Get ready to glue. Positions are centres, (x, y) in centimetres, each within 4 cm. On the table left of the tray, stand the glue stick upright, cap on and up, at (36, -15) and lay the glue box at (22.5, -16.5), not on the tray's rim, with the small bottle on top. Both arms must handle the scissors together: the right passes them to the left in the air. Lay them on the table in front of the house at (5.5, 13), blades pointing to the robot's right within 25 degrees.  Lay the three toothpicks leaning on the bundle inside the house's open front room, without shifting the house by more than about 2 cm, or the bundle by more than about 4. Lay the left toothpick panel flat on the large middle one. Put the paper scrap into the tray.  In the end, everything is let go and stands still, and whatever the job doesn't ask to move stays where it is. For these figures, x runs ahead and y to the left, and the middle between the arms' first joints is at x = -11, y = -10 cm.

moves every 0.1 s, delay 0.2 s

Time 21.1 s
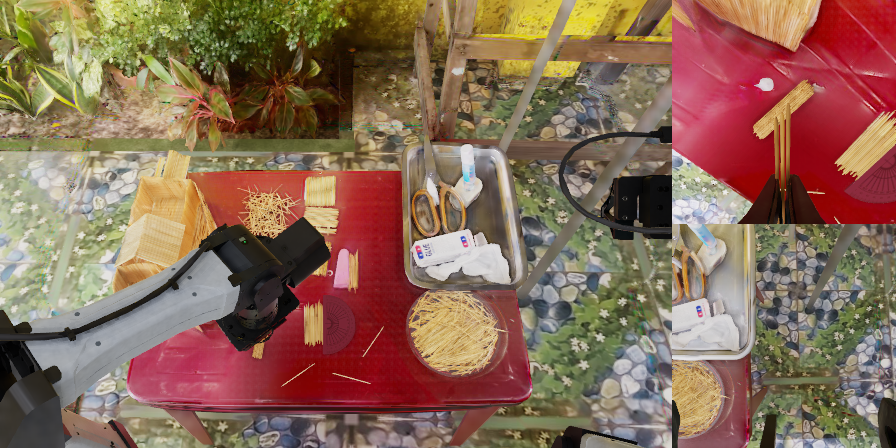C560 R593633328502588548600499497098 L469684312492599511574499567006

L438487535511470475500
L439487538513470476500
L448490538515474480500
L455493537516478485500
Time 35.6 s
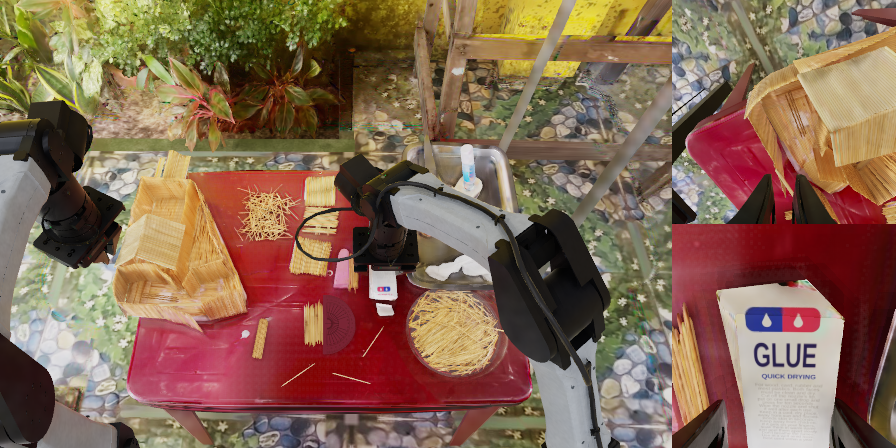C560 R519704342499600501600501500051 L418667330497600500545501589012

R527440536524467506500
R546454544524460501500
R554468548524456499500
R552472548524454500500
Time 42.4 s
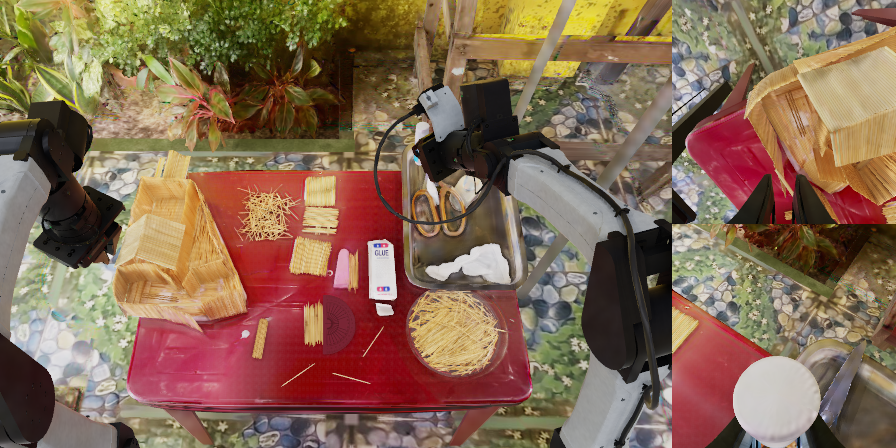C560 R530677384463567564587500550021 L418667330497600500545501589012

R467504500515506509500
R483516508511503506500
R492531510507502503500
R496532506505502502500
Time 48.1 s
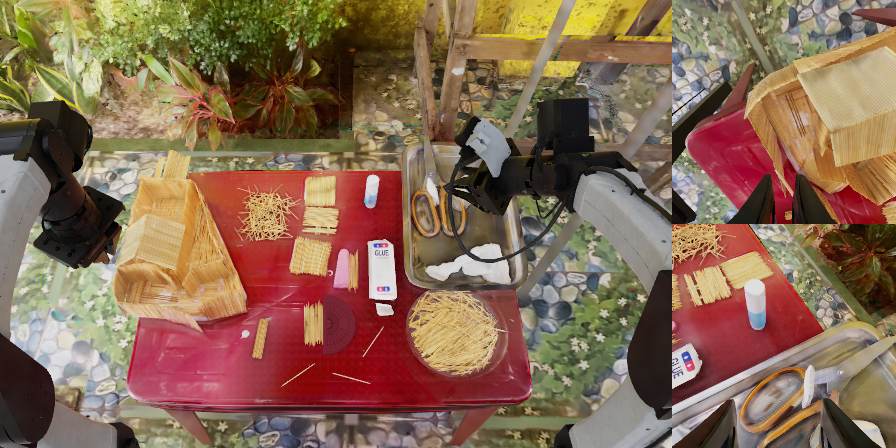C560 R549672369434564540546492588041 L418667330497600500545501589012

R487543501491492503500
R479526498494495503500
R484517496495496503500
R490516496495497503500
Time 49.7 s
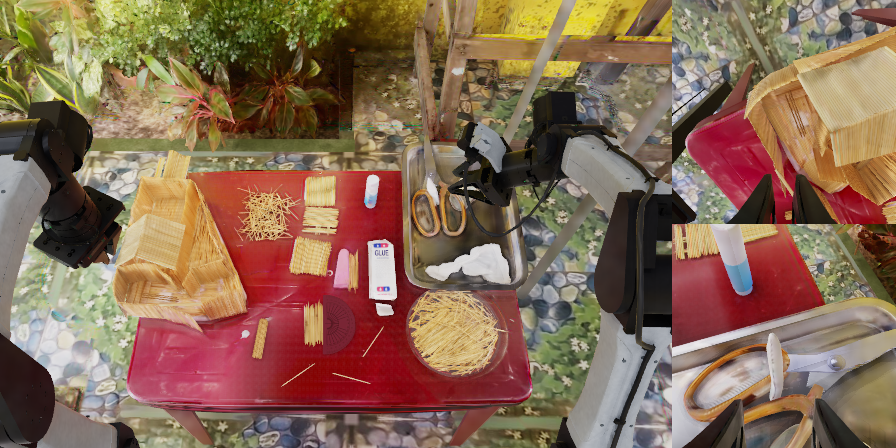C560 R551689377428565524532501595035 L418667330497600500545501589012

R496502501501498501500
R492504502502496502500
R487508505502495503495
R483513509502495503495
R483515511503497502495
R484514512503499501500
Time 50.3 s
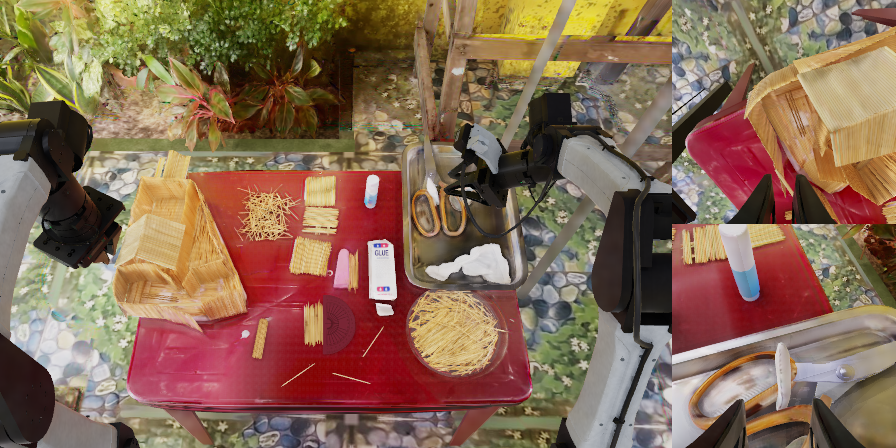C560 R548691377425563520529503596031 L418667330497600500545501589012

R487510509503499500500
R490511505501500500500
R495510503
R498509503
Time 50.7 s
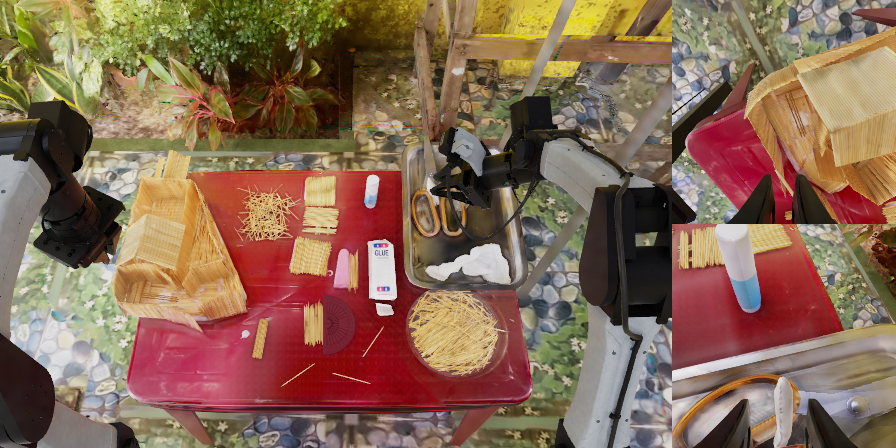C560 R544693378424562520526501597029 L418667330497600500545501589012

R501508502
R501509501
R501509501498501499495
R501509501498501499495
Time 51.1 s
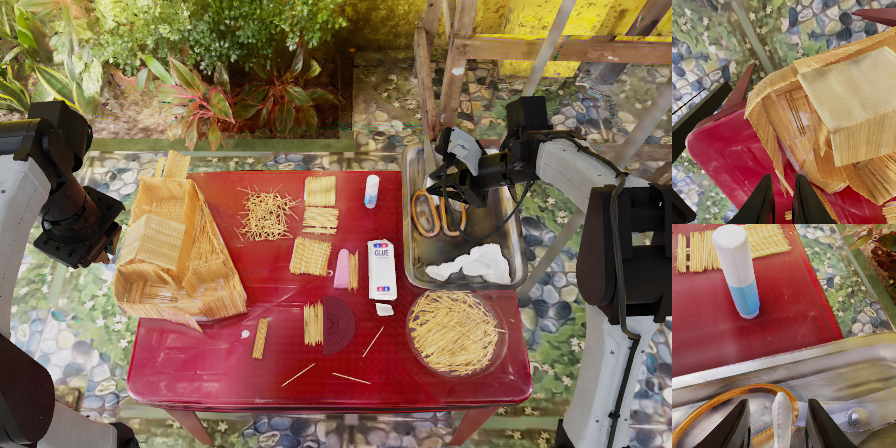C560 R542693379424562520526500597029 L418667330497600500545501589012

R501508500498501499494
R501505501499500499494
R501501501500500499494
R501501501501500499494
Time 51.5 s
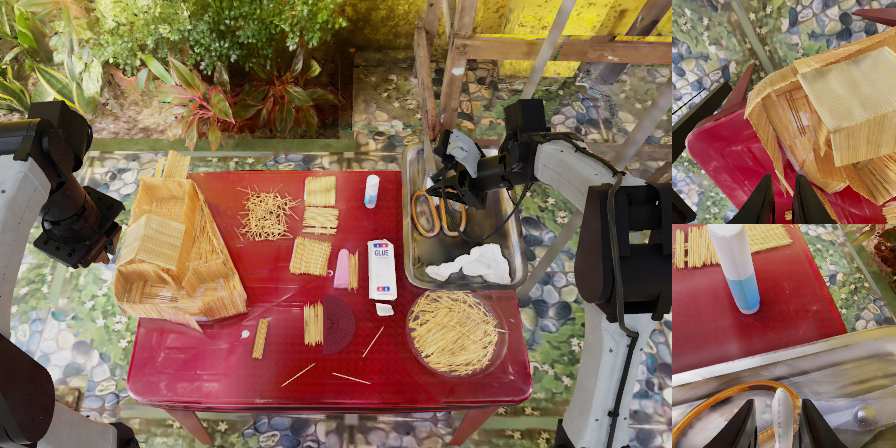C560 R542695379424562519526502596021 L418667330497600500545501589012

R501500501501500499494
R501499501501500499494
R501499501501500499495
R501500501501500499495
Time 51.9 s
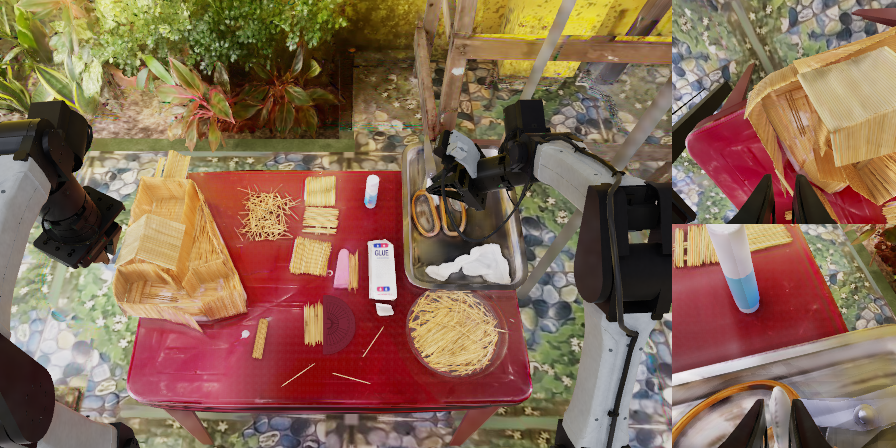C560 R542696379424562519526502596013 L418667330497600500545501589012

R501499501501500500495
R501499501501500500495
R501499501500500500495
R501499501500500500495
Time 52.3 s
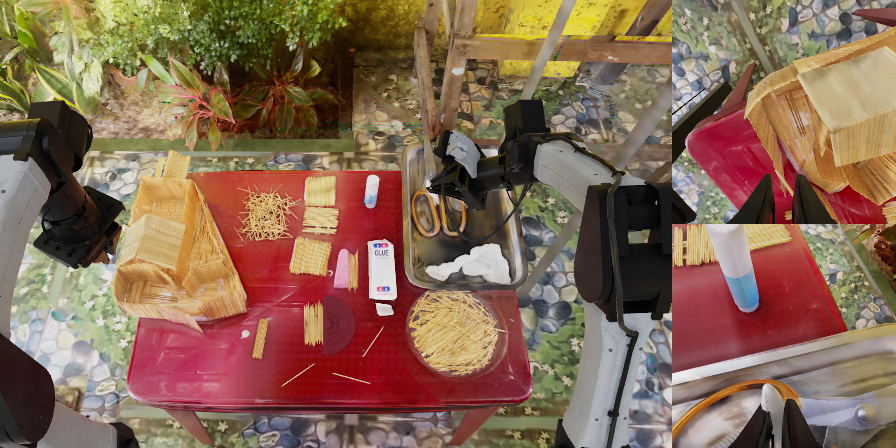C560 R543696379424562519526502596007 L418667330497600500545501589012

R501499501500500500495
R501499501500500500507
hold
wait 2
R498493501
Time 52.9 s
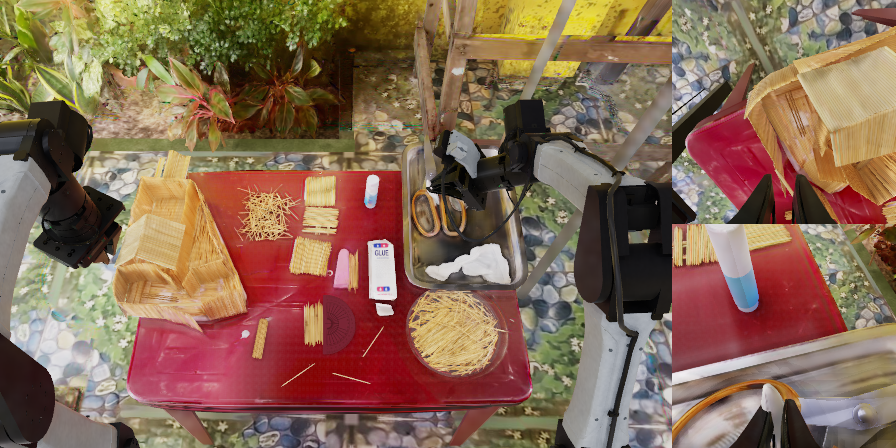C560 R543696379424562519526502596007 L418667330497600500545501589012

R496488501499501500500
R492473501496504499500
R488461500494506498500
R488463496488516493500
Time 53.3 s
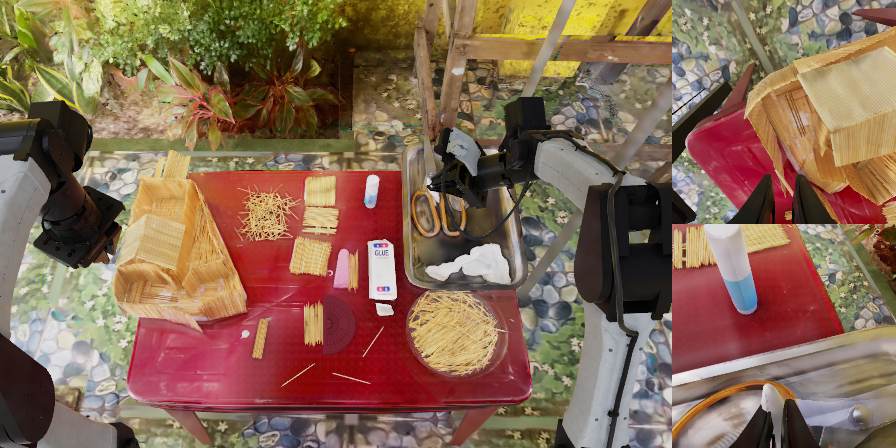C560 R543695379425563519527502596007 L418667330497600500545501589012

R491468491484526489500
R493478481480533485500
R494488473478536484500
R495498466476537483500
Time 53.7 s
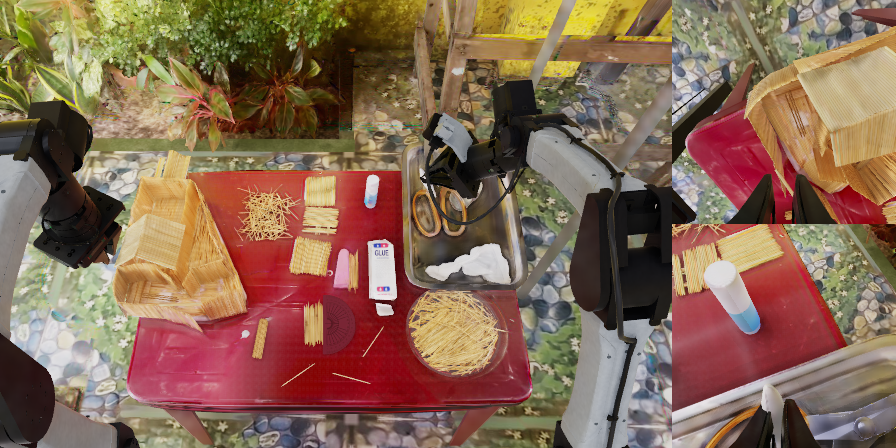C560 R538687378435572522543511590007 L418667330497600500545501589012

R497504463475537483500
R498503462475537483500
R498500461476537483500
R497497461477537482500
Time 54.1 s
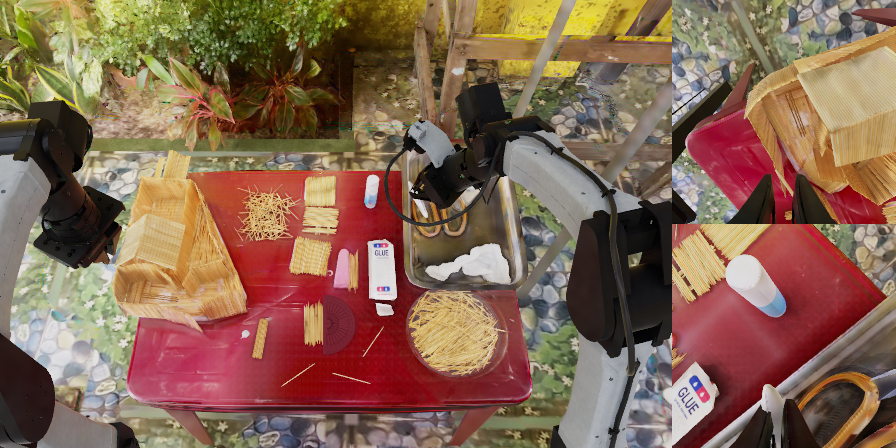C560 R533688369452586519566521572007 L418667330497600500545501589012

R496493463478537482500
R494490466480536482500
R495496464478536482500
R494506465477534482500
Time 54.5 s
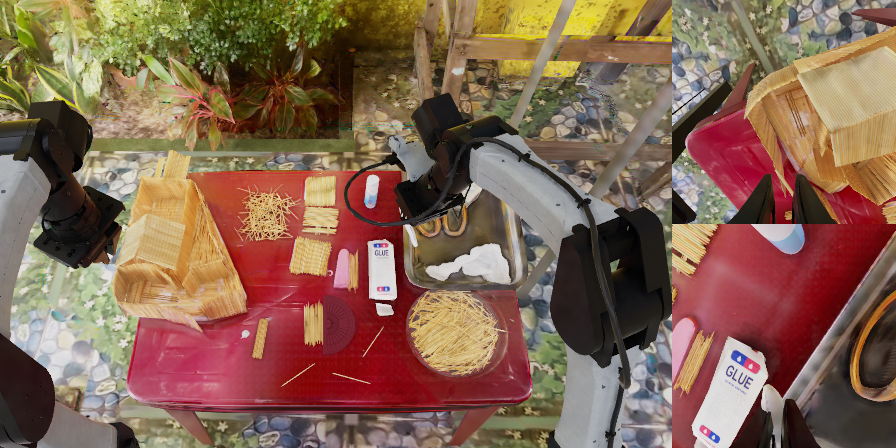C560 R528688357472596509588522543007 L418667330497600500545501589012

R494511466477531483500
R492513477483525487500
R489513487489519491500
R491522493496511495500
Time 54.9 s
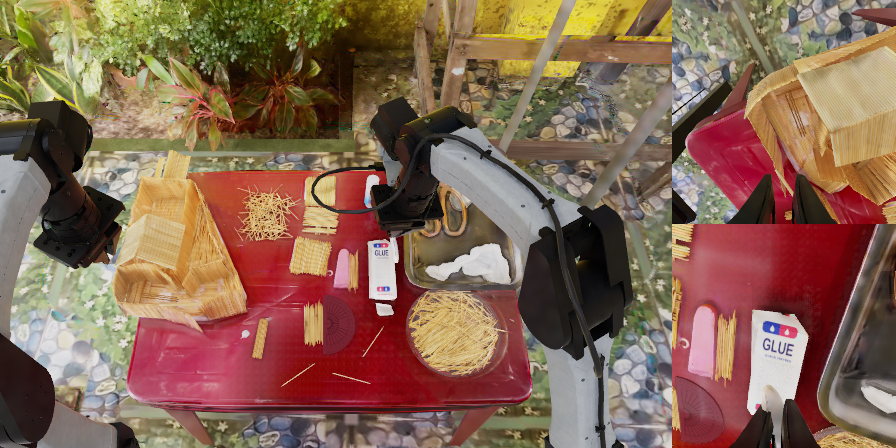C560 R522688350485599496598515514007 L418667330497600500545501589012

R493531496501504498500
R501531491500501498500
R506526488498501496500
R504511494
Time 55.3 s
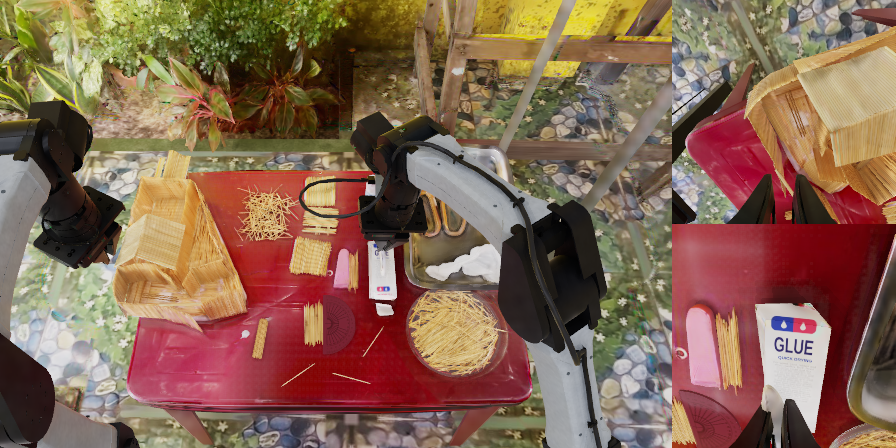C560 R519698345490599489599511504007 L418667330497600500545501589012

R502504497
R502502498
R502502497
R503502497
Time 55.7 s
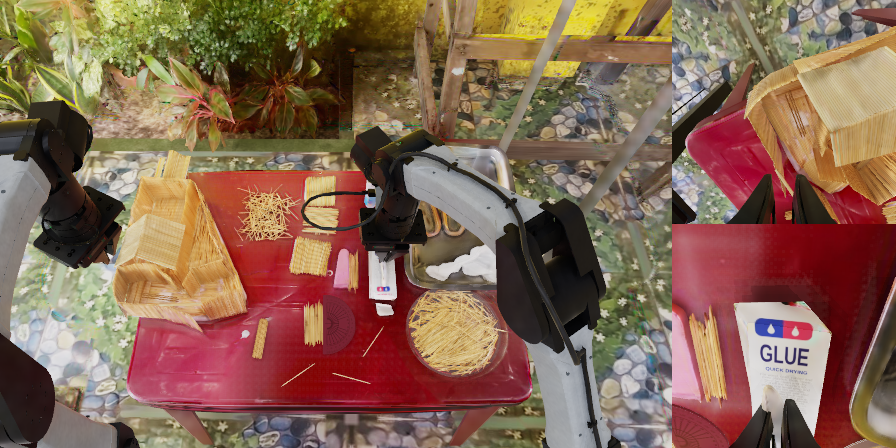C560 R520700345490599488599510503007 L418667330497600500545501589012

R503502497
R503501497
R502499499
R501497500
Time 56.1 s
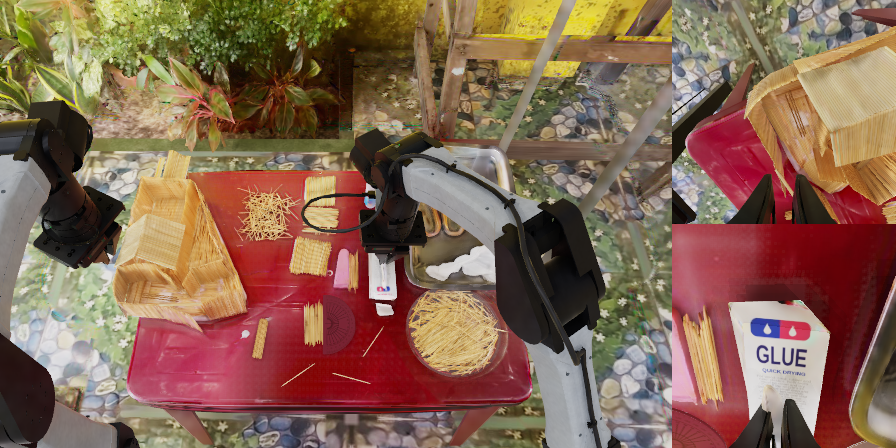C560 R520701344492599488600508503007 L418667330497600500545501589012

R500496501
R499496500
R499496500
R499496500
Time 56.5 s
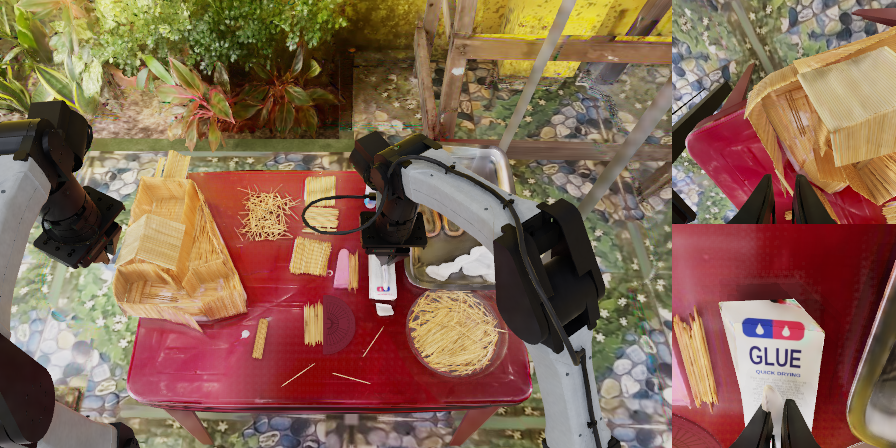C560 R521701344493599488600508502007 L418667330497600500545501589012

R500496500
R500497500
R500497501
R499498501
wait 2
R499503501
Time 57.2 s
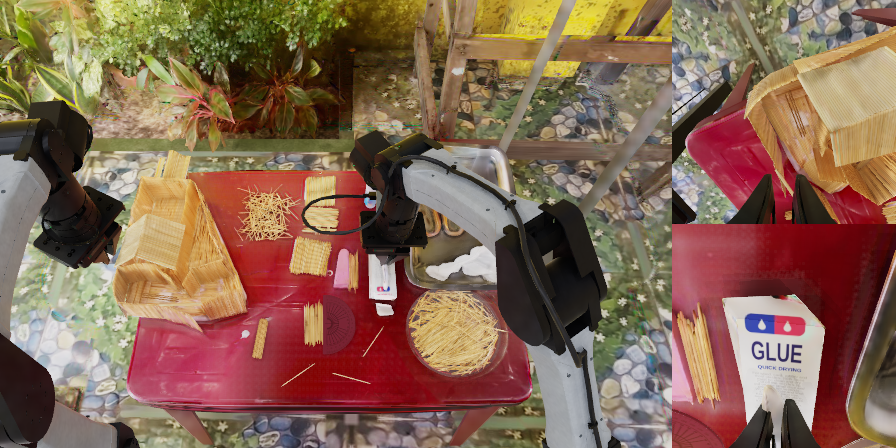C560 R520701344492599488600508502007 L418667330497600500545501589012

R499505502501500501500
R499506502
R499508500
R499508501
R499509500
R500510500
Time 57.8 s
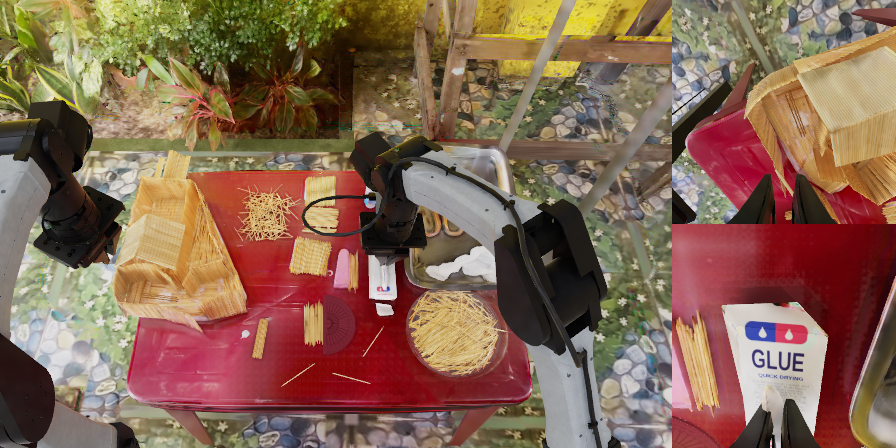C560 R520702344492599489600508502007 L418667330497600500545501589012

R500511499
R500512499
R500500500
R500500500500500500500
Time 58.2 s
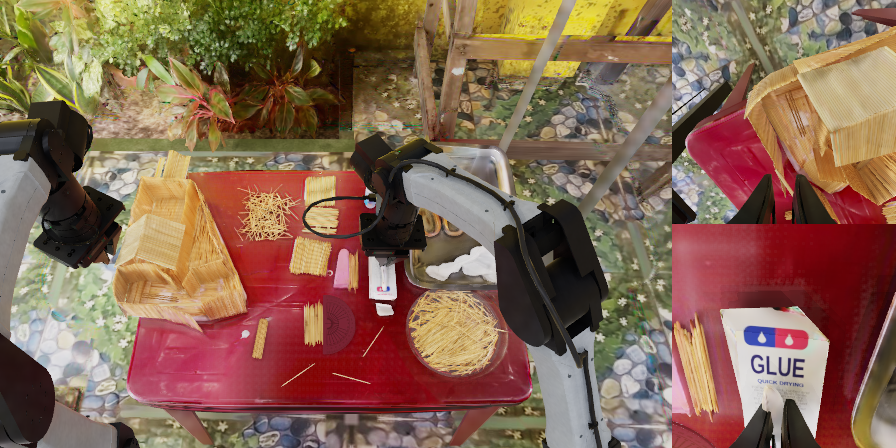C560 R520703344491599490600509503007 L418667330497600500545501589012

hold
hold
R500500500500500500519
R500499500500500500519
R500499500500500500512
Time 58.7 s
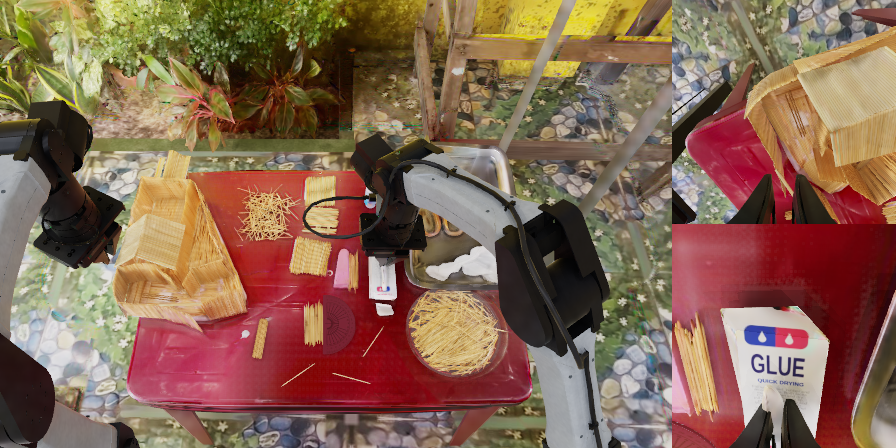C560 R520703344491599490600509503014 L418667330497600500545501589012

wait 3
R499492502502500501500
R497486504504500503500
R492471506510498506500
R486459508514495509500
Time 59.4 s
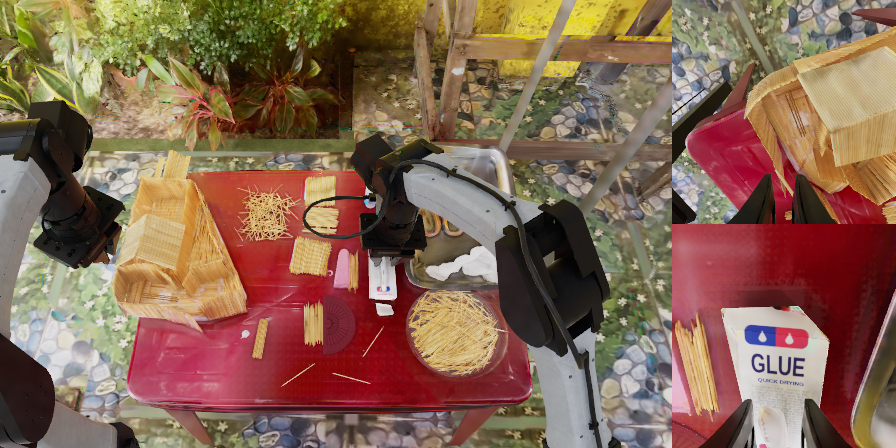C560 R520702344491599491600509503025 L418667330497600500545501589012

R467469497516481508500
R449487485517469504500
R434508470515459500500
R428520462514455498500
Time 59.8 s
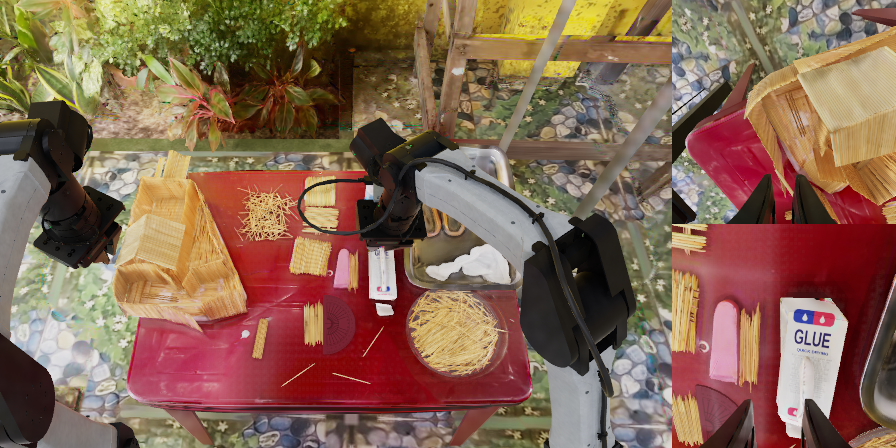C560 R515690345483599504598516512025 L418667330497600500545501589012

R428522463513455498500
R430527465513456497500
R432530469512459497500
R433528470512461498500
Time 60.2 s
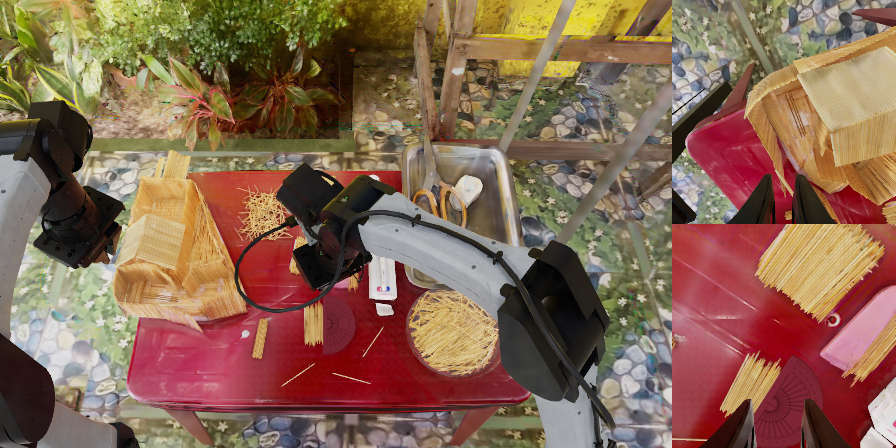C560 R489692328480598509579511561025 L418667330497600500545501589012

R442522476510467499505
R450520481508473500505
R465518489506483500500
R476517494504490500500
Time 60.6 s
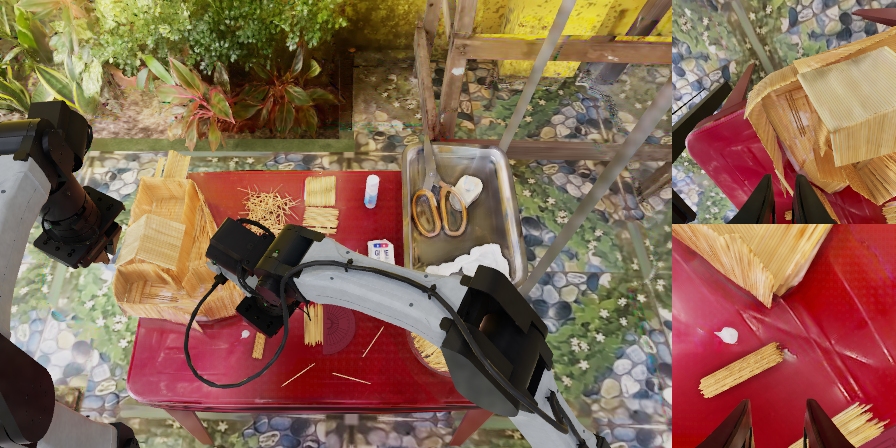C560 R471696318478597510554504584028 L418667330497600500545501589012

R487516500502495499500
R491515504501497499500
R493515504
R495516503
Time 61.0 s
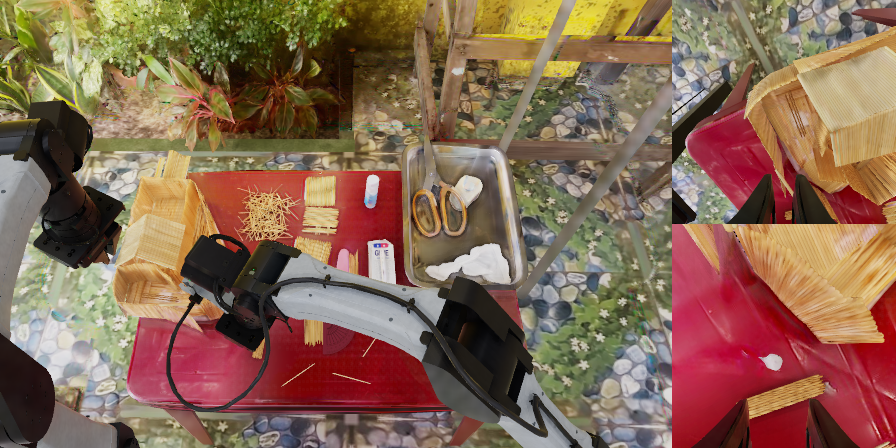C560 R465696315475596511545501589030 L418667330497600500545501589012

R496517502
R496516502
R497514502
R498508502
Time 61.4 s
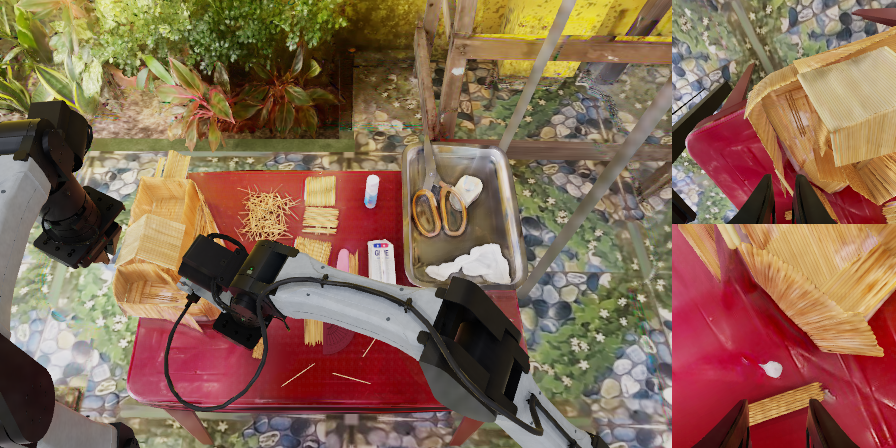C560 R464698315476596511544501590030 L418667330497600500545501589012

R498501502
R497497501
R498497501
R499498501
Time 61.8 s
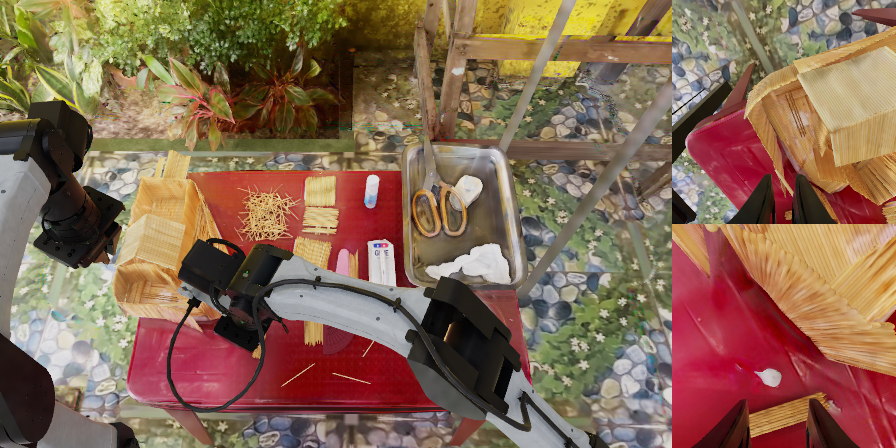C560 R464701315477597510543501590030 L418667330497600500545501589012

R500498500
hold
hold
hold
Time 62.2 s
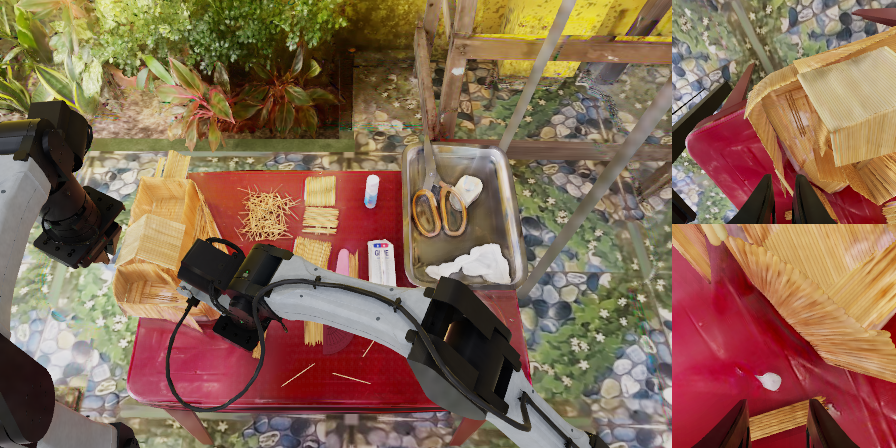C560 R463701316476597511543500590030 L418667330497600500545501589012

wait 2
R497502500501500501500
R493506500501500502500
R493512499
R494518497
R498523496
R502527495
R505529495498500496500
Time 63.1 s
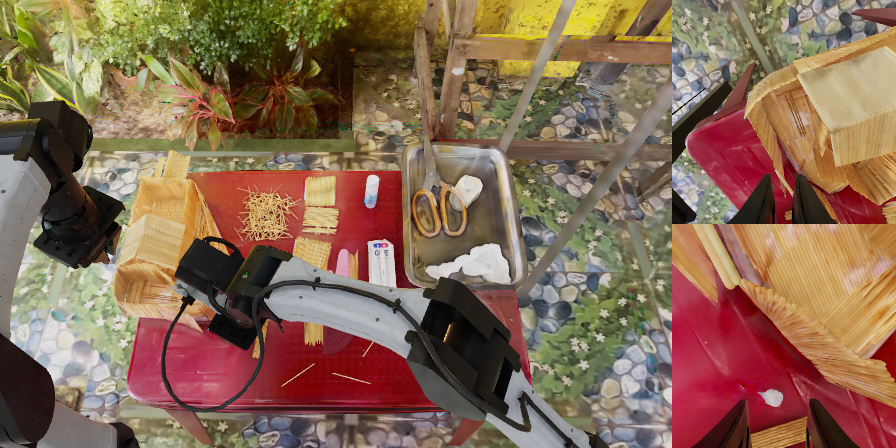C560 R460701316472595513543500590030 L418667330497600500545501589012

R507528495498500495500
R506524495498500496500
R506520495498500496500
R505517495498500497500
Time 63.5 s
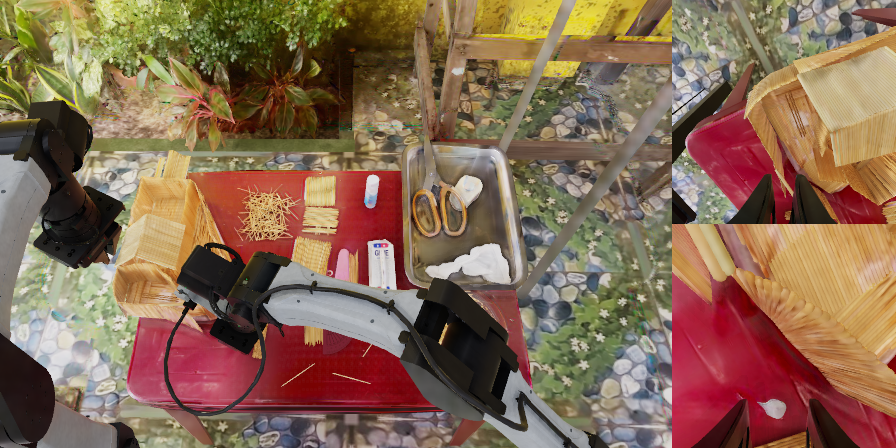C560 R461704316473596513543500590030 L418667330497600500545501589012

R504515496498500497500
R504515496498500497495
R505515495498500497495
R504514496498500497495
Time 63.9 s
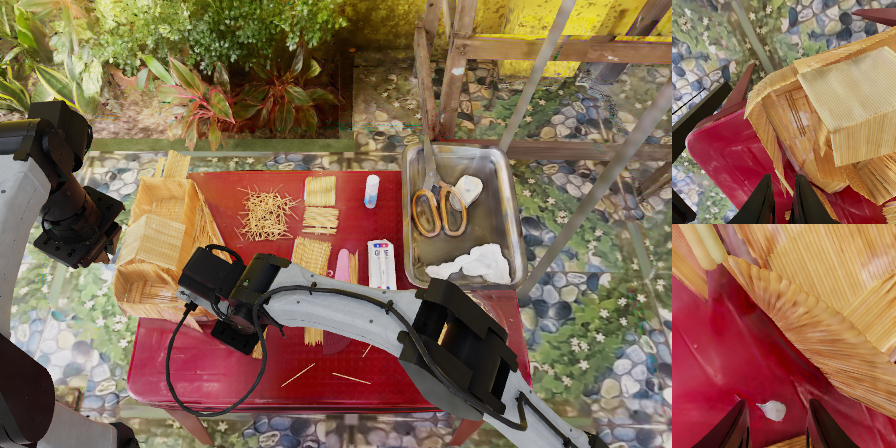C560 R461705316474596512543500590028 L418667330497600500545501589012

R503510496499500498495
R501504498499500499495
R500500499500500500495
R501500500500500500495
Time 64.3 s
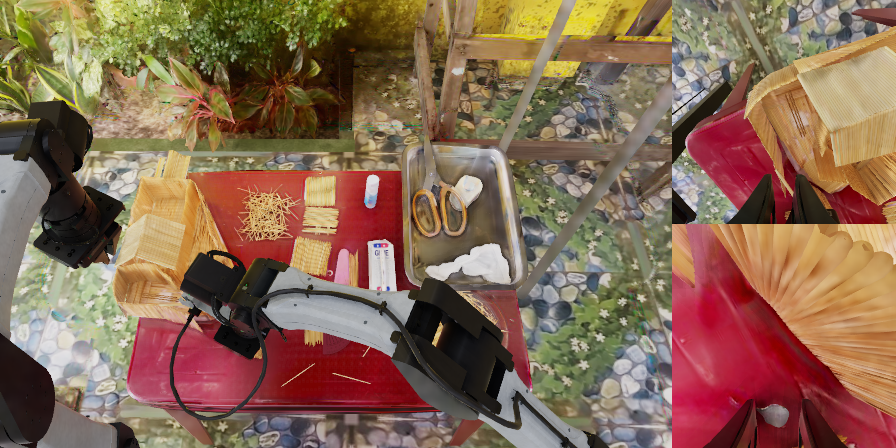C560 R462709315476596511543500591021 L418667330497600500545501589012

R501500500500500500495
R501500501500500500495
R502500501500500500495
R502500501500500500495
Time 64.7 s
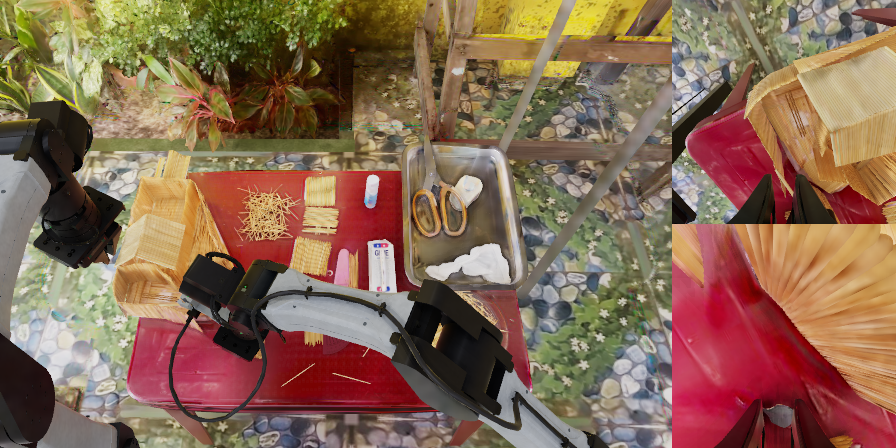C560 R461709315476596511542500591015 L418667330497600500545501589012

R502500501500500500495
R501500500500500499495
R501500499500500499508
hold
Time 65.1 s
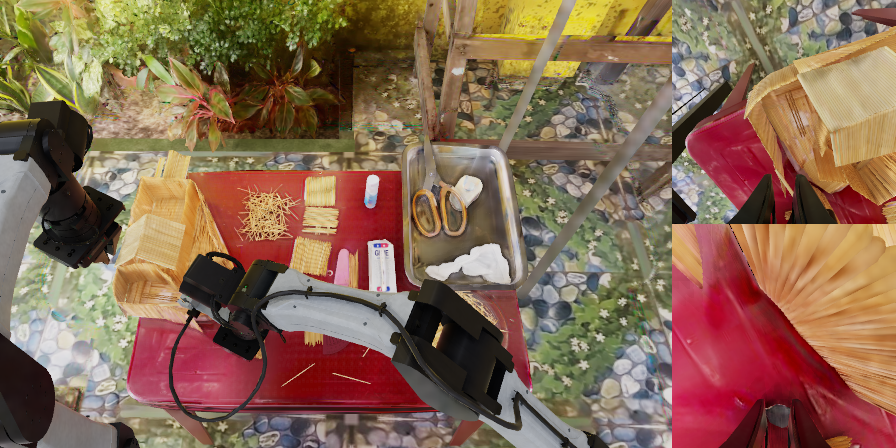C560 R461709315476596511542500591013 L418667330497600500545501589012

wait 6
R503494501500501500500
R505489501500502500500
R511472501500504501500
R516456500501505502500
R528439508503510505500
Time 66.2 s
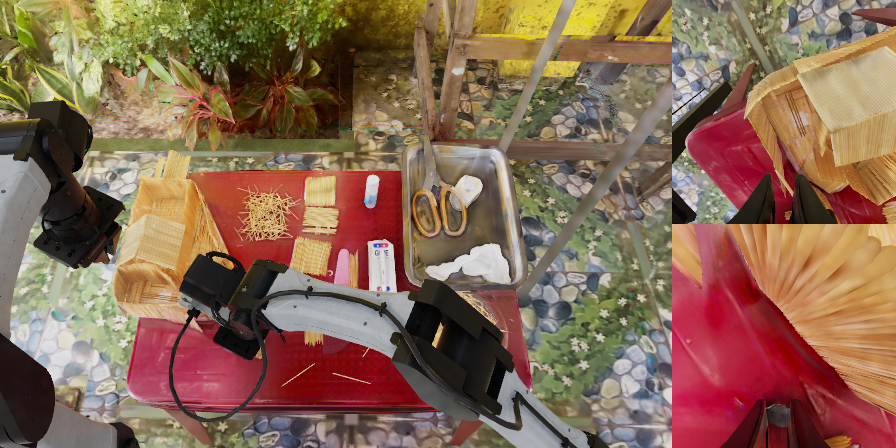C560 R462709315475596511543500590013 L418667330497600500545501589012

R537425519505513509500
R549434534507518511500
R558449544508521511500
R565470545507521508500
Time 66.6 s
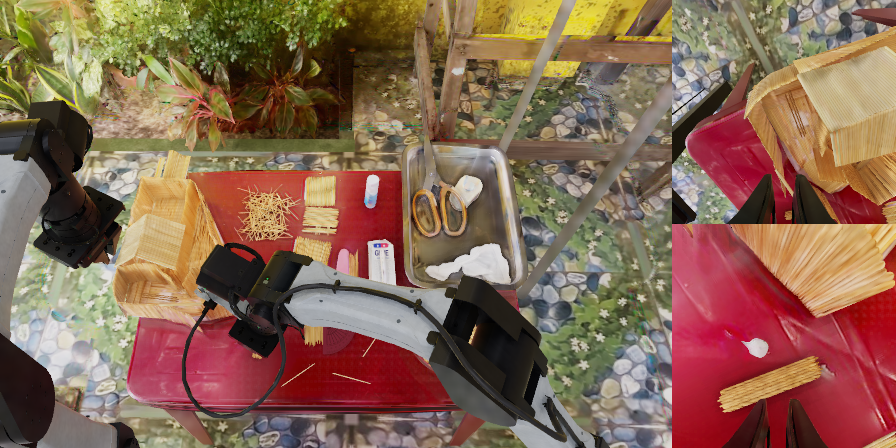C560 R472698315476596513549501587012 L418667330497600500545501589012

R566481543506520506500
R565481542506519506500
R563478542507519507500
R563476542508519507500
